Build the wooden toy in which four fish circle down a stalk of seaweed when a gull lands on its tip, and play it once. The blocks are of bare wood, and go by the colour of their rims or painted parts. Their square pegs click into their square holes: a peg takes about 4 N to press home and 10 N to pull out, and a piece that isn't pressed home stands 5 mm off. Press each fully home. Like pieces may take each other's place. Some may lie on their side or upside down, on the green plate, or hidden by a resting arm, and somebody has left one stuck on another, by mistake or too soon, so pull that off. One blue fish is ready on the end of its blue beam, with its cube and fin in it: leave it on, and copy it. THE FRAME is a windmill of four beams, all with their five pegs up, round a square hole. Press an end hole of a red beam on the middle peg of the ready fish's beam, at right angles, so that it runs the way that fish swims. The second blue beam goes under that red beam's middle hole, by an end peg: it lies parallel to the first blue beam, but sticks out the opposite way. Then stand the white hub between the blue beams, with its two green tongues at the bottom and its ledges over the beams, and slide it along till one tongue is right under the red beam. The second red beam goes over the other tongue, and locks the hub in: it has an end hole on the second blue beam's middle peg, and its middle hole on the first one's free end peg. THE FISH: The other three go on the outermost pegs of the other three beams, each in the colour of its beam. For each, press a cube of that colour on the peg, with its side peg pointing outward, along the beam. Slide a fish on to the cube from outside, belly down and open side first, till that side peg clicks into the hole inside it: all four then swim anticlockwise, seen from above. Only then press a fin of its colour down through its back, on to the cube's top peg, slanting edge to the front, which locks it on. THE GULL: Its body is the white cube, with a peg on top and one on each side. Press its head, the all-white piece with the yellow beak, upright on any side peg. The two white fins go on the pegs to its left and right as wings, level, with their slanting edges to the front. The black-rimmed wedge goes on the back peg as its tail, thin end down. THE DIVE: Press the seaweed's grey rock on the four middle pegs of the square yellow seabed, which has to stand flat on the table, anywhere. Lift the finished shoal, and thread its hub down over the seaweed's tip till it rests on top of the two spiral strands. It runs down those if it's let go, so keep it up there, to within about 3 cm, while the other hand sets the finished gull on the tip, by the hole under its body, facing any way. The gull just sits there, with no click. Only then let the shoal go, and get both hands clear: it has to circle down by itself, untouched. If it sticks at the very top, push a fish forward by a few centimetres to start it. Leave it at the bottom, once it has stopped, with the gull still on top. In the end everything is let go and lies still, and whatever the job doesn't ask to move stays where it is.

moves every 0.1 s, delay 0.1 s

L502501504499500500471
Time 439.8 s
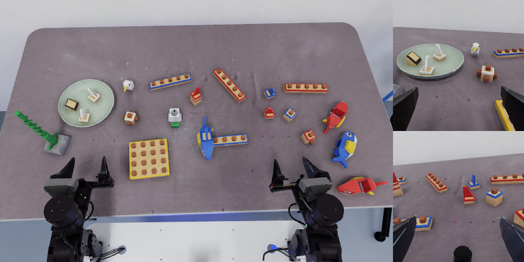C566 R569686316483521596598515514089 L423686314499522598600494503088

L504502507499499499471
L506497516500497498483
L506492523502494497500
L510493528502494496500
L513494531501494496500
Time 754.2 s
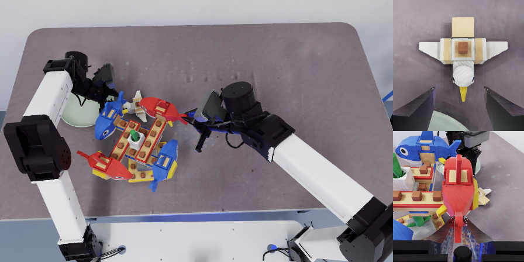C566 R492656334421551534539500592008 L436701368546587515528502404051

L503502497
L502502497
L501501498
hold
hold
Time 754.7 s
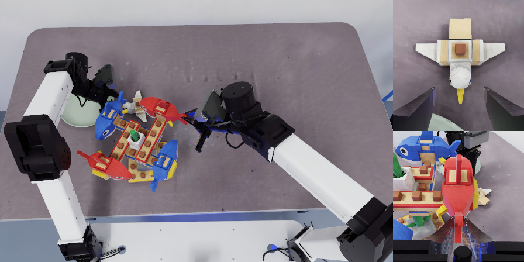C566 R492656334421551534539500592008 L436701367548587514528501404051

hold
L503505501
L505509503
L509517506
L512523507
L512523506
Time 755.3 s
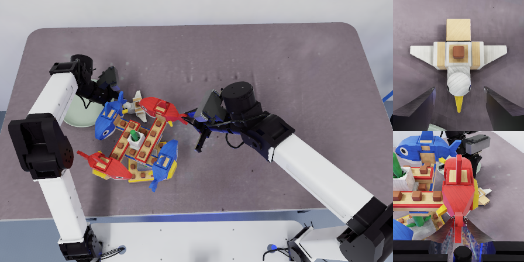C566 R492656334421551534539500592008 L439706367548587513527499404051

L510520505
L505512504
L503509503
L500504503501500500460
L499502503500500501460
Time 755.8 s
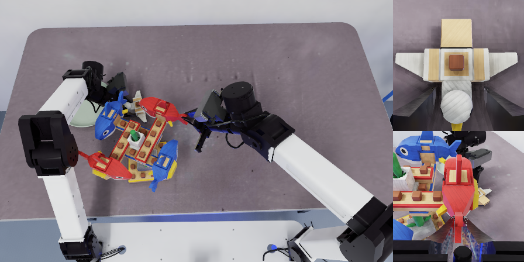C566 R492656334421551534539500592008 L443713368549586513527499404045

L499500502500500501462
L499499502501500501473
L498499501501500501473
L498499502501500501473
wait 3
L499494500
L499489498499500500490
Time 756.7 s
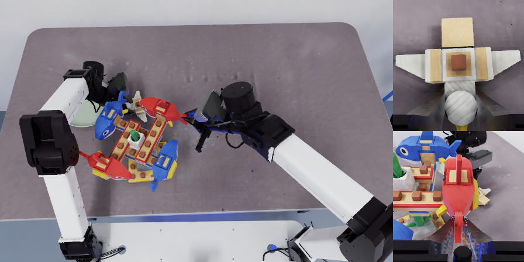C566 R492656334421551534539500592008 L443713368548587513527499404028

L495474497500499499490
L490462496500497498490
L473452494503494498490
L461450491504491498490
L452449484505489498490
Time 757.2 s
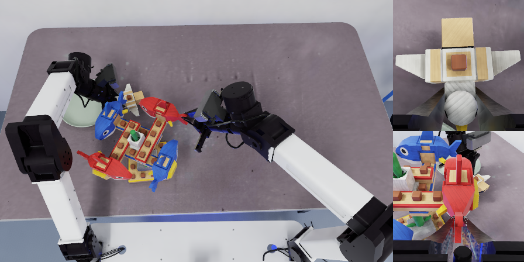C566 R492656334421551534539500592008 L435699367546587517533502405028

L451449480505488498490
L455449473505488498490
L457451469505488498490
L462450463506489498490
L465450460506488499490
